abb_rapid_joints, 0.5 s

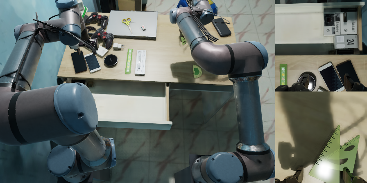R joints -79 -151 -45 -74 91 -7, 856 -279 4, 0 1 -100, -32 95 1, 78. L joints -76 -94 -104 -73 90 16, 520 300 213, 0 0 -100, 3 100 0, 72. Camera -84 -6 997, 45 4 -89, 5 -100 -2
T_ROB_R: MoveAbsJ [-79.3,-150.9,-45.1,-74.5,90.6,-6.9], vmax, fine, tool0;
T_ROB_R: g_MoveTo 78.1;
T_ROB_L: MoveAbsJ [-76.2,-93.9,-103.8,-72.6,90.2,16.1], vmax, fine, tool0;
T_ROB_L: g_MoveTo 71.6;

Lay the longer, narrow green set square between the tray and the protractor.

T_ROB_R: MoveAbsJ [-79.2,-150.7,-44.8,-75.2,90.6,-6.9], vmax, fine, tool0;
T_ROB_R: g_MoveTo 77.7;
T_ROB_L: g_MoveTo 72.4;
